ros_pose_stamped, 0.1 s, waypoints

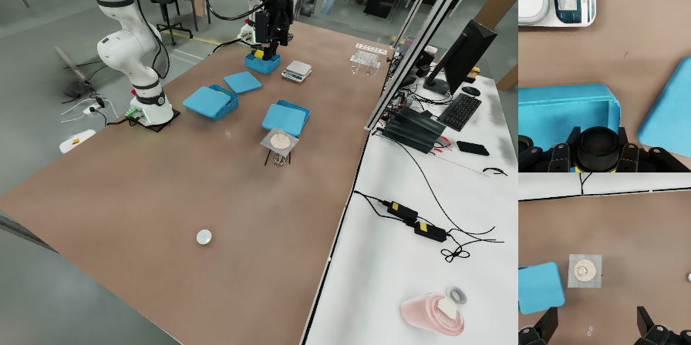R 603 -536 501, 17 -1 -99, -5 -100 0, 87. L 254 204 91, -22 -25 -94, -3 -96 26, 44. Camera 828 -1101 776, -23 55 -80, 88 46 7
right_pose: {position: {x: 0.6026, y: -0.5361, z: 0.5010}, orientation: {x: 0.996, y: -0.023, z: 0.083, w: 0.004}}
right_gripper: {position: 0.0871}
left_pose: {position: {x: 0.2536, y: 0.2040, z: 0.0914}, orientation: {x: 0.985, y: -0.030, z: -0.106, w: 0.130}}
left_gripper: {position: 0.0438}

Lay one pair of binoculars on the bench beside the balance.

right_gripper: {position: 0.0870}
left_pose: {position: {x: 0.2467, y: 0.2188, z: 0.1404}, orientation: {x: 0.987, y: -0.018, z: -0.107, w: 0.116}}
left_gripper: {position: 0.0044}
